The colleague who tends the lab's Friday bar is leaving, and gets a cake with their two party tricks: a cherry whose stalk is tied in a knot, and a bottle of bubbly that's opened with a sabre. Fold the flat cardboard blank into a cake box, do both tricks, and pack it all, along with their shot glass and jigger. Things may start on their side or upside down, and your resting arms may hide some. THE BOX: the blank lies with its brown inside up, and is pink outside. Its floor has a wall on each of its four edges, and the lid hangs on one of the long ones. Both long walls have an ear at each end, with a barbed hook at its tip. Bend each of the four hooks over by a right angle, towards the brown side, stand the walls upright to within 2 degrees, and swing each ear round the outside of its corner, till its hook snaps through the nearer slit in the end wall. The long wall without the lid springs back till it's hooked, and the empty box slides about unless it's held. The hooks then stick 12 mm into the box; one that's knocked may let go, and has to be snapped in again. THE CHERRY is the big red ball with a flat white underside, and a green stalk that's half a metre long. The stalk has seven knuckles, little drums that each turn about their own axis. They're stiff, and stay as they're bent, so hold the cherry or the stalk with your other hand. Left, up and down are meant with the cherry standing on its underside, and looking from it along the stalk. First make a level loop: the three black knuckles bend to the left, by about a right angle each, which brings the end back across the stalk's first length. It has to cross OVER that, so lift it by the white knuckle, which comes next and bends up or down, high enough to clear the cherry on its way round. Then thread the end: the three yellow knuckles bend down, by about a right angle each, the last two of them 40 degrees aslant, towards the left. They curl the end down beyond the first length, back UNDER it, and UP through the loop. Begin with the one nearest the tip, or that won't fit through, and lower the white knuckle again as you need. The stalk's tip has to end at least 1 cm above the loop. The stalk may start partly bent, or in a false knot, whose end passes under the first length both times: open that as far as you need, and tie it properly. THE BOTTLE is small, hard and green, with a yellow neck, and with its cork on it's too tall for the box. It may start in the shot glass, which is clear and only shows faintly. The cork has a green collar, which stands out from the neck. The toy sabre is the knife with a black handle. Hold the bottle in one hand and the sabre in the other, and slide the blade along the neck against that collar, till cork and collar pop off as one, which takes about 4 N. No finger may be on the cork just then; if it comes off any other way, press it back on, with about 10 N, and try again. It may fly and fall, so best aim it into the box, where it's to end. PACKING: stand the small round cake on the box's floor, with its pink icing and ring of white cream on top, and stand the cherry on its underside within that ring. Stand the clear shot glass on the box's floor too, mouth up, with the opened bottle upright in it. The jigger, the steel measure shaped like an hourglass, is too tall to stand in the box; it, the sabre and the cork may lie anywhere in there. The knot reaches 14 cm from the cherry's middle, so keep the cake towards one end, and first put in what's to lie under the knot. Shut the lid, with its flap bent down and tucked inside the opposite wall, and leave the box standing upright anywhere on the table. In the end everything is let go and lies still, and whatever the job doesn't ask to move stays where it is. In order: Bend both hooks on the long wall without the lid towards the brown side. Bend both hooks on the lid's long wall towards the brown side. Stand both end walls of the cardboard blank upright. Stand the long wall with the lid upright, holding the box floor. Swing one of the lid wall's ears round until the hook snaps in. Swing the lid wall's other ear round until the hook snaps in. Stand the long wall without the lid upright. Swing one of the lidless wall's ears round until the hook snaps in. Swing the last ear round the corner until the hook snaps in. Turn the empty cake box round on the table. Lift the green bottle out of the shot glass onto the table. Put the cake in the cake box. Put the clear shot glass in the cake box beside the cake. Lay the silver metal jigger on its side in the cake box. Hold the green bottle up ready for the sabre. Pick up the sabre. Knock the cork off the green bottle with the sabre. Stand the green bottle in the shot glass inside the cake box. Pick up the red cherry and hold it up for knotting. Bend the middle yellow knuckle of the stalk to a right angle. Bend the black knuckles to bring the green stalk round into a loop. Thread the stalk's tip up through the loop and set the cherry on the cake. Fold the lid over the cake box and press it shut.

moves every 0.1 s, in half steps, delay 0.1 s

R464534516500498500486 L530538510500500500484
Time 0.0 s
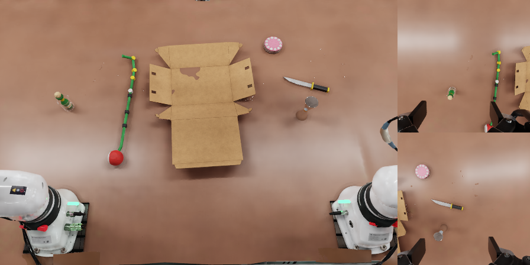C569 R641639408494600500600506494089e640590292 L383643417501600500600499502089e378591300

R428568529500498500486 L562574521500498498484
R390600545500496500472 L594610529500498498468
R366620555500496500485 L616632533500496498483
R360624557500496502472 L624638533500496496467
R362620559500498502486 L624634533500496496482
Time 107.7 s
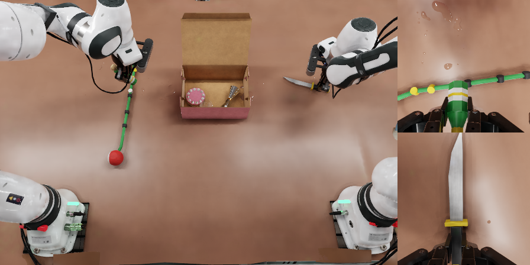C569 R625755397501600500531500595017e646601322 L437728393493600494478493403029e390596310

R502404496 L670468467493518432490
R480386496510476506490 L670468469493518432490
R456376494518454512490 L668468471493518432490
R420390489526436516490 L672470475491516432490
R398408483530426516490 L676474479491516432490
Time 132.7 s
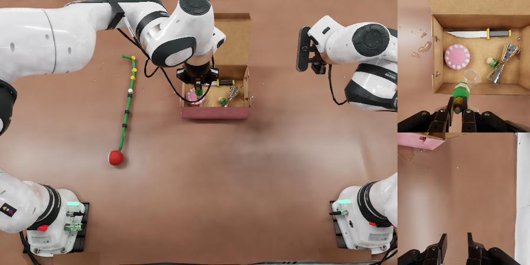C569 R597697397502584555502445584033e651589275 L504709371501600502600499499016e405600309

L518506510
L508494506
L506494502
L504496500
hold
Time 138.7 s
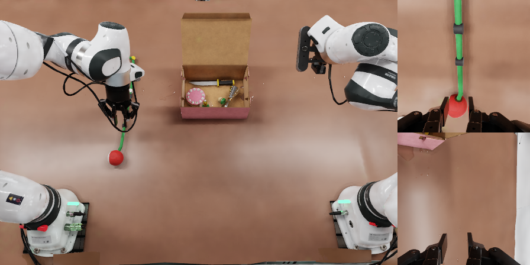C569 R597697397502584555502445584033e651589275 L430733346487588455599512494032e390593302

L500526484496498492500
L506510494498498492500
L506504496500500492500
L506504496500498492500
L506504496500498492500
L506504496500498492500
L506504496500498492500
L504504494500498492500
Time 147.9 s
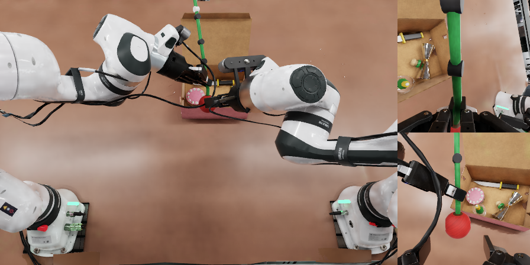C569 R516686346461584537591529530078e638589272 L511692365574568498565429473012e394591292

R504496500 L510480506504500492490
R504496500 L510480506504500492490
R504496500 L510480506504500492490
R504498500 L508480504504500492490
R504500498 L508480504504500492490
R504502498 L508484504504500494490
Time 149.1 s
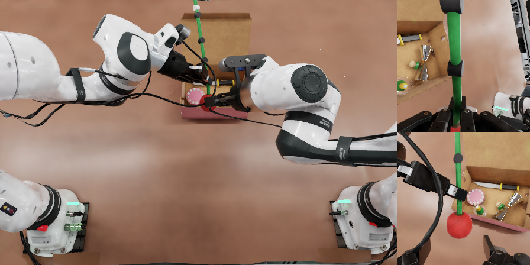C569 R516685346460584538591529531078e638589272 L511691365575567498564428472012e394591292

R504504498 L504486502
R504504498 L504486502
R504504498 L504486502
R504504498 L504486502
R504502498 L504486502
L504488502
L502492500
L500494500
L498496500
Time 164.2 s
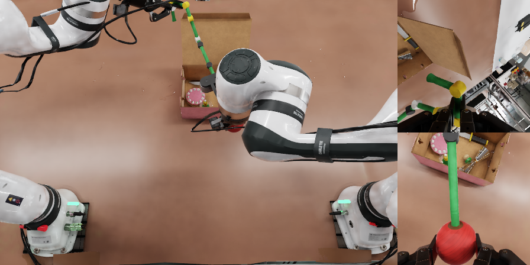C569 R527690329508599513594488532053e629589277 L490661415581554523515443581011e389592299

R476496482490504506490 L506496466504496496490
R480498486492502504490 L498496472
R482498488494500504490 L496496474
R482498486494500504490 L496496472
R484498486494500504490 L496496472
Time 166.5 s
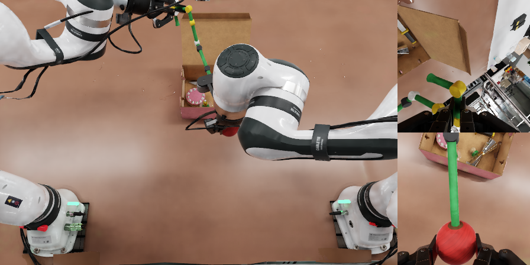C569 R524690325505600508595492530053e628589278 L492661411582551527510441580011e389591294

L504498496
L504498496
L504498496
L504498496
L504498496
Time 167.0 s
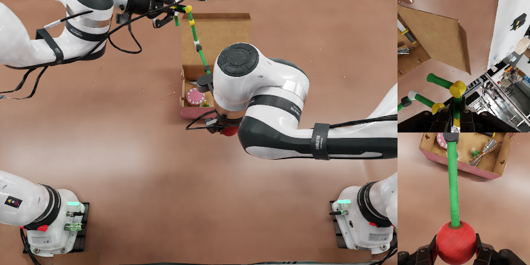C569 R524690326505600508595493530053e628589278 L492661411582551527511441580011e389591294

L502498498
hold
hold
hold
L500500502500500500521
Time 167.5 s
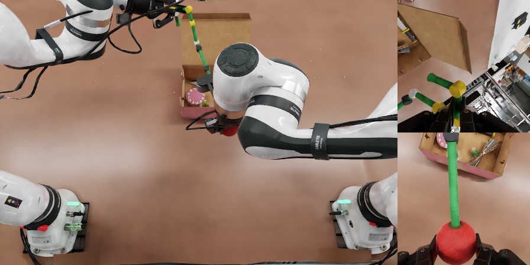C569 R524690326505600508595493530053e628589278 L492661410582551526511441580011e389591294

L498502504500498500521
L498502504500498500521
L494502508502496502511
R502502494 L490502512
R502502492 L486502514
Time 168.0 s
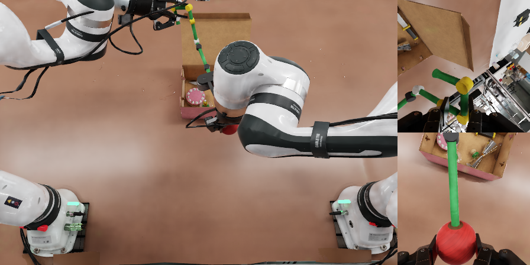C569 R524690327505600508595493530053e628589278 L494661409583551525512442581032e389590294

R502502494 L474496512502494502500
R502502494 L464488508502494502500
R502502494 L448480502
R502502494 L436474497
R502502494 L420466491
R502502494 L408462487500496504500
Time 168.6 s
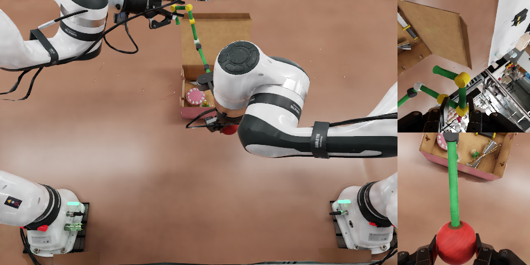C569 R524690326505600508595493530053e628589278 L490657408583550525511441580032e387590291

R500492502500500510490 L420454485488492498500
R498480510498498518490 L436448483476490492500
R496464524496492534490 L452434484458488482500
R504448536496490546490 L462422484444486474500
R512430546496488558490 L466412490430482463500
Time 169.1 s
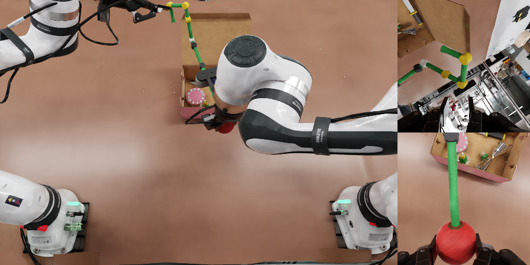C569 R520688328495600505595503533053e630589277 L482645402588544520505451587032e382588282

R518418550495486564490 L468400498422480457500
R518414550497486568490 L478400510416478451500
R514412546497484570490 L484406520414478449500
R508416542495484572490 L492422534412478449500
R504418540493484572490 L496436542410478449500
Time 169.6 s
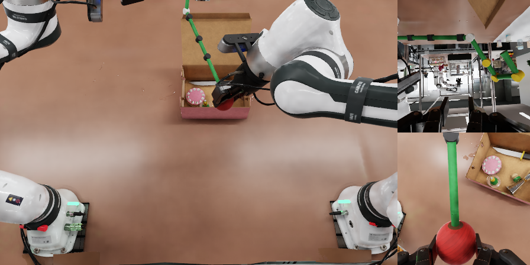C569 R518673340454589497581543540053e641589272 L480625398597522511489499599032e379588279

R502418540493484572490 L502452554410480449500
R500416542493484570490 L507470564408480449500
R498414542493486570490 L513492578408482449500
R496412538491484572490 L521508586406484449500
R494414532489482568490 L527524590412486453500
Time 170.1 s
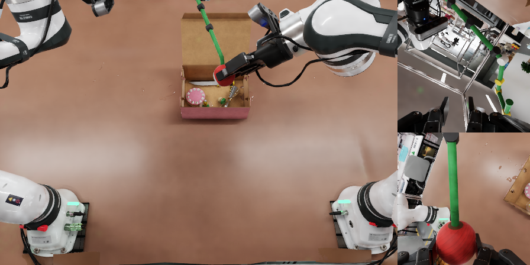C569 R517659350420559487548576544053e647589276 L482612403598492518490555583032e380588281

R490418534491484562490 L531534592418488457500
R486432534494486552490 L529538588430488465500
R480444532494488542490 L527538584440490474500
R480466520496492526490 L519534568458492486500
R480480512496496516490 L514528554472496496500
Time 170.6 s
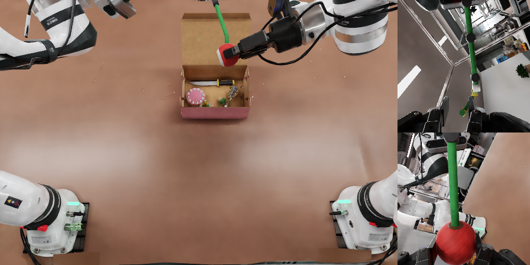C569 R517646356406527478515589543053e647589281 L486613413592474530506584553032e383589288

R482486502498498508490 L508524544482496502500
R486486496498498506490 L504522540486496504500
R490486496498498506490 L504524538488496504500
R494488498498498506490 L504524536488496504500
R494488500498498506490 L504526536488496504500
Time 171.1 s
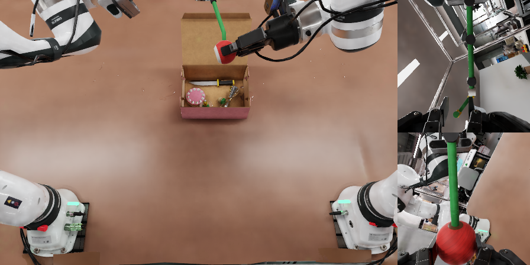C569 R516645357406524477512589544053e645589283 L487613415591473531508587549032e384589290

R494488500498498506490 L504526536488496504500
R494490500 L504526536488496504500
R494490500 L504526534488496504500
R494490500 L506522530492498504500
R494490500 L506516522
R494490500 L504510516
R496492500 L502508512
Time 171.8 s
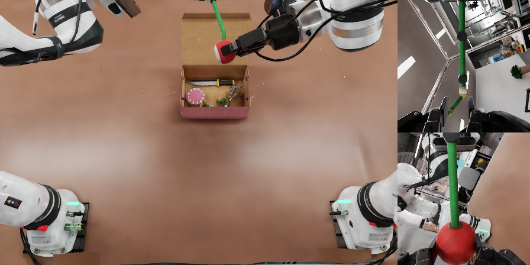C569 R516645357406523476511589544053e645589283 L487615418591475533507588546032e384590292

R496496500 L500508510
L500508510
L500508510
L500508510
L500508510
L500508510
L500508508
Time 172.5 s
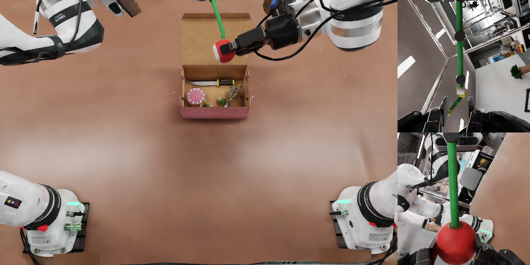C569 R515644357405522476509590543053e645589284 L487615418591476534507589546032e384590292

L500506506
L500504504
hold
hold
hold
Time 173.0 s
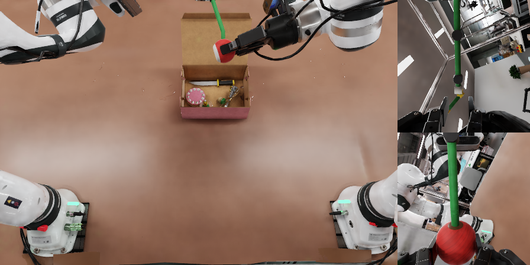C569 R515644357405521476509590543053e645589284 L488616419591476534507589545032e385590293

L496502500
L516494506
L536484510500504502500
L554480516
L564480521
L564486523
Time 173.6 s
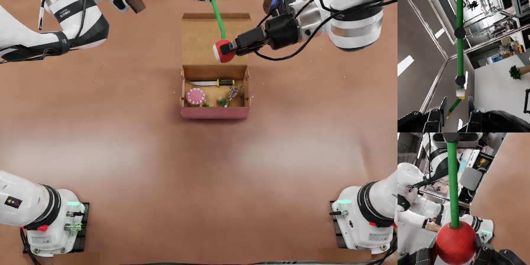C569 R515644357405521476509590543053e645589284 L492613420591476534507589545032e386590295

L562490523
L546494516
L528498510
L514500506
L506500500
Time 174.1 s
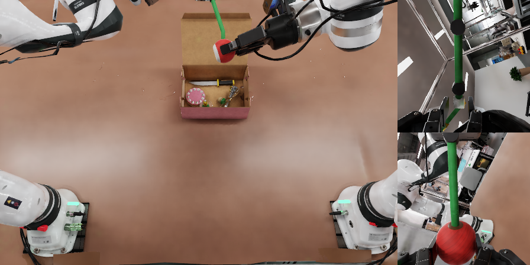C569 R515644357405521476509590543053e645589284 L500612424592477533507589545032e389592300

L504500498
L504500496
L504500496
L504500496
L504500496
L504502496
L504502496
L500500498
hold
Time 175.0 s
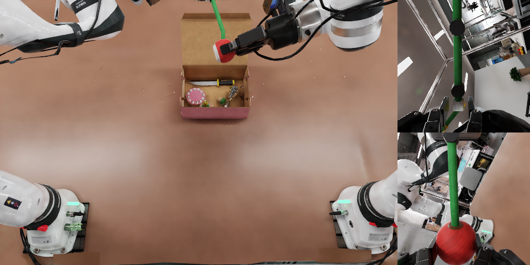C569 R515644357405521476509590543053e645589284 L501612424592477532507589545032e389592301

hold
L498500500500500502469
L498500500500500502469
L498500500500500502469
L498500498500500502486
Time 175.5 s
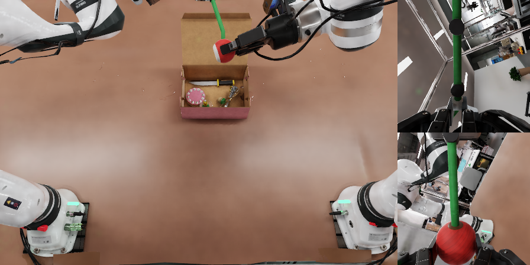C569 R515644357405521476509590543053e645589284 L501611424592477533506589545015e389592301

L498500498500500502486
L498500498500500502486
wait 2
R500500502492500500490 L498508502510498506490
R498498502484500500490 L496514504520496510490
R498496502474500498490 L496526508536492516490
R496496504466502498490 L496532510546488522490
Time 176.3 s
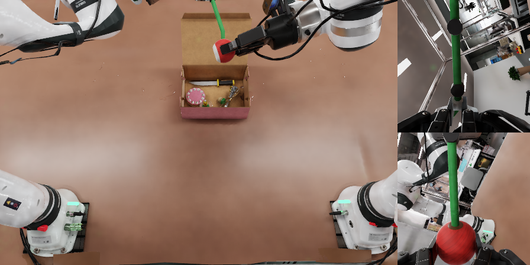C569 R515644357405520474508591540053e644589284 L500612424592479533502587549015e389592301

R496494506458502498490 L498544510558486526490
R494496508452502498490 L500550508564486531490
R494496510444502496490 L502560502574488537490
R494496512440502496490 L504568496580488541490
R492494514436502495490 L508576484584492545490
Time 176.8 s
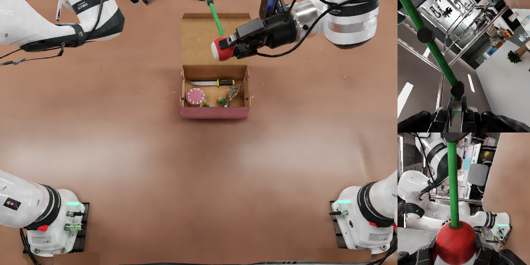C569 R514642357405512471508599513053e641589287 L500621427593485534481560577015e390593303

R492494514434500495490 L510582474588494547490
R492494516432500495490 L514586462590498549490
R492494516432500495490 L518588452590502549490
R492494518432502495490 L521590438590508549490
R490492520434502495490 L525592430590510549490
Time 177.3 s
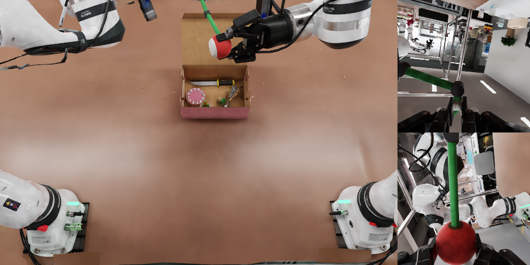C569 R512640358405500468508597478053e637589290 L500634425594494533468510594015e391594304

R490492520434502495490 L527592418590516549490
R492492520434502495490 L529594406588520547490
R492492522434502495490 L531590394588524545490
R494490524434504497490 L529590382590528545490
R494484522436504499490 L523584376590530545490
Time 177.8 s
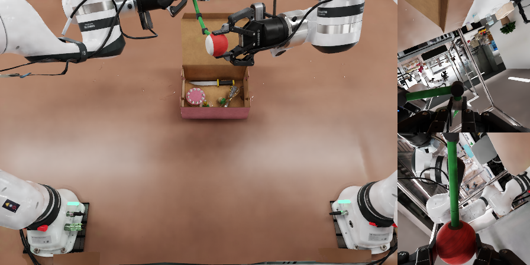C569 R510639360405489470511577437053e633590293 L504650415596508526482446583015e391593303

R494476520438504501490 L517578372588532543490
R496470516438502503490 L513554372586536541490
R498468512438502503490 L511534376584536537490
R498468508440500504490 L509516378580538533490
R500472504438498501490 L509506380580538529490
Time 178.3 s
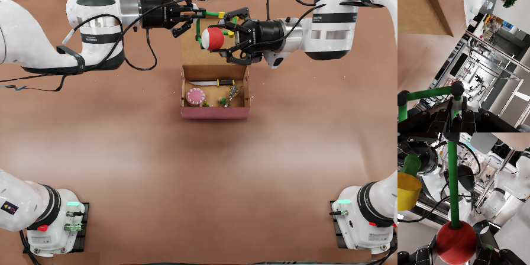C569 R508637365404478480507547412053e631591294 L508657399597520515511411545015e391592298

R500480498440498500490 L507496384574538525490
R500488492442496500490 L509490388570536519490
R498492488448496498490 L507488394562534515490
R500494486452496498490 L505490398556532510490
R500494484458498496490 L505492406548530508490
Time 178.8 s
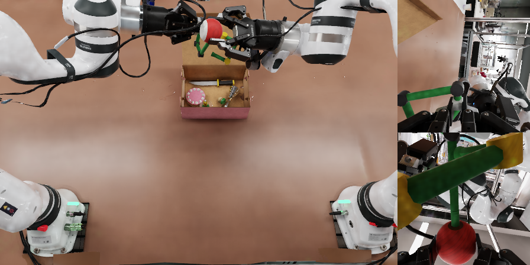C569 R507634367405471487507520402053e630591294 L509655387596528507527404507015e388590291

R500494484462498496490 L503494414542528506490
R502496482472498496490 L503498430530520504490
R504498480482498496490 L500500444520516502490
R504498480488498494490 L500504456512512500490
R506498480490500494490 L500504462508510500490
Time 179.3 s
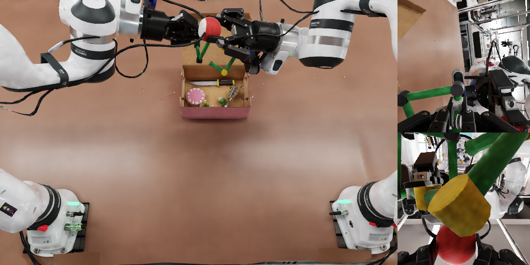C569 R506633368405469491508506400053e630590293 L510653379595531503531406487015e386589286

R506498482490500494490 L500506464508508500490
R506498480490500494490 L500506464508508500490
R506498480490500496490 L500506464508508500490
R506498480492500496490 L500506464506508500490
R506498482492500496490 L500506466506508500490
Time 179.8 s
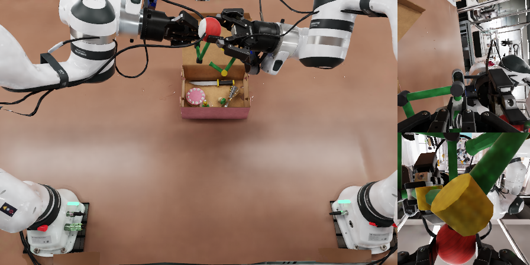C569 R506634368405469491508505400053e631590293 L510653378595531502531406485015e386589286

R506498482492500496490 L500504468504508500490
R506496484492500496490 L500504470504508498490
R506496484492500496490 L500504472504506498490
R506496484492500496490 L500502472504506498490
R506496484492500496490 L500502472502506498490
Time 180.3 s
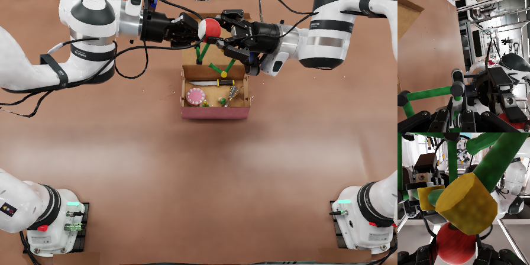C569 R506634368405469491508505400053e631590293 L510653378595531502531406484015e386589285

R506494484492500496490 L500502472502506498490
R508494486494500496490 L500502474502506498490
R508496488 L500502478502506498490
R506496490 L498504482
R506498492 L496504484
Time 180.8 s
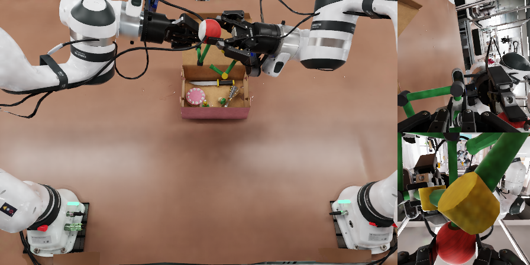C569 R506634367405471492507504400053e632590291 L510653376595531501530406484015e386589285

R506498492 L496506484
R506498492 L496506484
R506498492 L502502486500500500517
R504498492 L506500488496498500517
R504498492 L504500490496498500517
R504500496 L504500492496496498508
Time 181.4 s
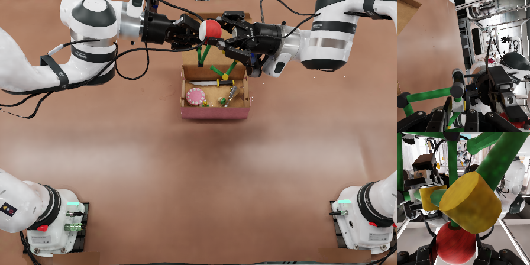C569 R506633366405471492508502400053e633590291 L511653376595531501531406484027e386589285

R506502502 L500498494
R506502504 L500498496
R506504506 L486492494
R506502506 L472488494
R506502506 L456482494
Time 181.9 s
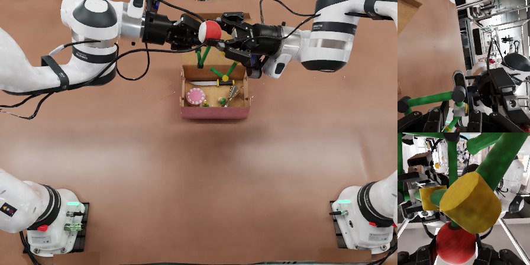C569 R506633365405471492508501400053e633590291 L511653376595531501531406484031e386589285

R504502504 L438480491
R504502504 L418474489
R504502502 L404472487
R504496492510504508490 L406492489484506496500
R504488482520508514490 L414512487472514492500
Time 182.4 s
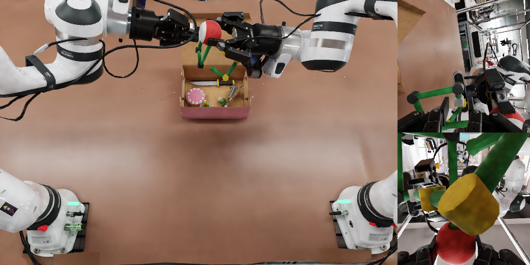C569 R506633365405471492508501400053e633590290 L502649377595530503530406484031e382588281

R504476464534516528490 L420534489456522488500
R506468450544520538490 L420550495444526484500
R509462434556524546490 L422552501430532481500
R509458426562528553490 L426552505422536477500
R507456424566532557490 L438538505416540475500
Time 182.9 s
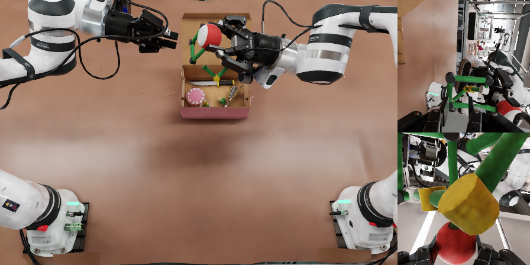C569 R506627356411455492497523403053e632590290 L486654374596519482521403509031e381589287

R503458426568534557490 L450522506414540475500
R497464430568534557490 L466502498414542475500
R495466432568534559490 L476486490414542475500
R493468434568534559490 L490462478414542473500
R489468436568534561490 L498440474414540471500
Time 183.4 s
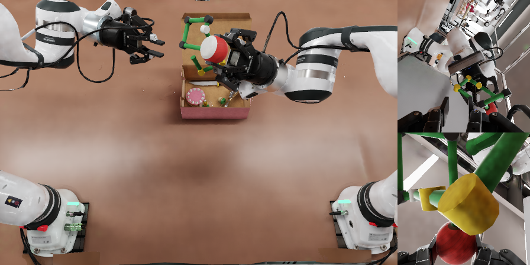C569 R509616339430431482467554422053e627591291 L478656370589488456517418555031e386595309

R485466438568534561490 L514416466414538469500
R485466434568532561490 L524398460414536467500
R485472434566530555490 L530390456418534469500
R485478438562526551490 L532388454424530471500
R486484450554522542490 L526400458434524477500
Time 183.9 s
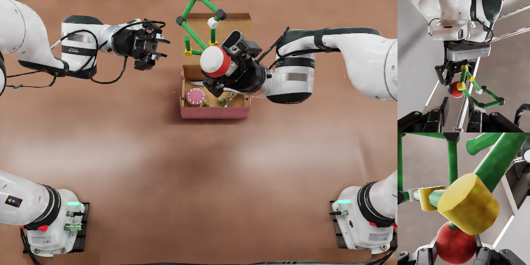C569 R509607324452420464433560456053e618593295 L483642360571450450525452584031e391600318

R488490458546518536490 L522410462444518482500
R490504476532512526490 L508438478464508488500
R492514490520506516490 L494458490478502492500
R492522500512502510490 L484472500488496494500
R492526502508502506490 L480478508490494496500
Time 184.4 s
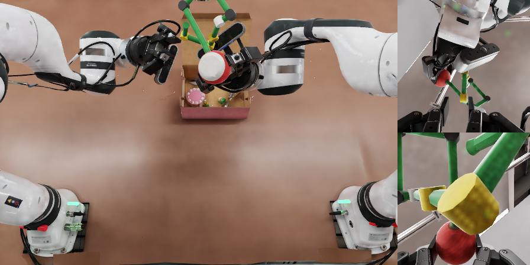C569 R509602317461421452421555474053e616594296 L489631353561434457534472590031e393600316

R492526502508500506490 L480480510492494496500
R492524502508500506490 L482480510492494494500
R494524502508500506490 L482478510494494494500
R492524502508500504490 L482478510494494494500
R492524502508502504490 L494462500492494494500
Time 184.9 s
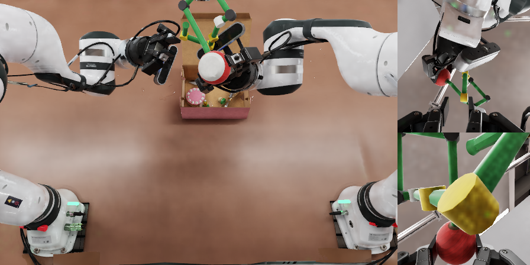C569 R509602317462421452420554474053e615595296 L489631353561434457534473590031e393599316

R492524502508502504490 L506446490492494494500
R492524502508502504490 L518434482492494494500
R492524502508500504490 L526430474494494496500
R492524502508500504490 L530436474494494498500
R494522504506500504490 L528440476494494500500
